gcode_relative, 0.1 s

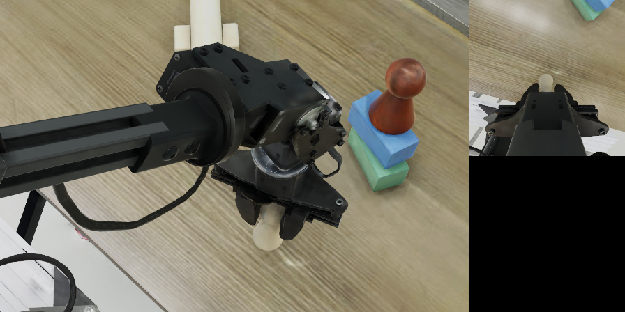R 211 -37 83, -1 0 -100, 33 -94 0, 19. Camera 24 -171 601, 35 32 -88, 68 -73 0

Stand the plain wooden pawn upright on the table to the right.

G91 G1 X-2.1 Y-10.2 Z-6.4 A0.1 B0.1 C0.4 S13.0
